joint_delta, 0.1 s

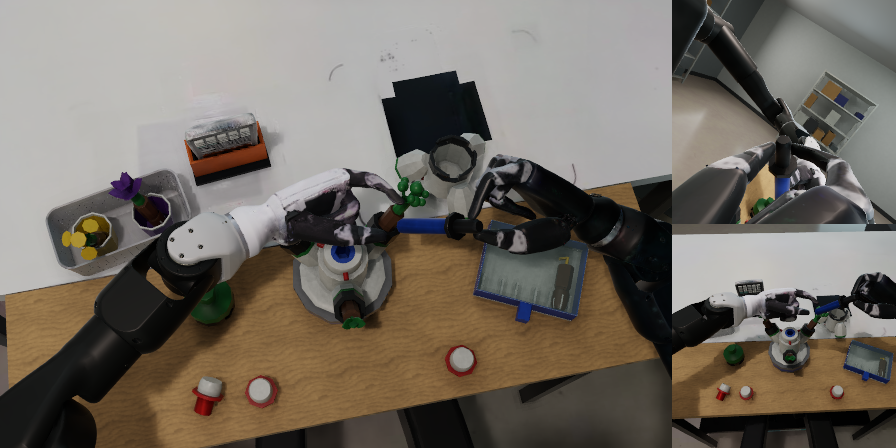R joints -37 -35 16 5 46 -17 35, 414 -110 312, -38 92 13, 78 24 58, 13, tips 1 97 166, 0 134 177, -12 94 122, -29 102 125, -46 105 121. L joints -64 32 -61 15 -71 11 -19, 461 -34 239, -55 -83 7, 82 -56 -12, 38, tips -3 102 158, -3 163 162, 11 110 106, 31 106 108, 49 108 108. Camera 181 63 1005, 34 -5 -94, -15 -99 0

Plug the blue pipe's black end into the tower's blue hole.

R500500500500500500500487t500500500i500500500 L500490499496503494504499t500500500i500500500r500500500
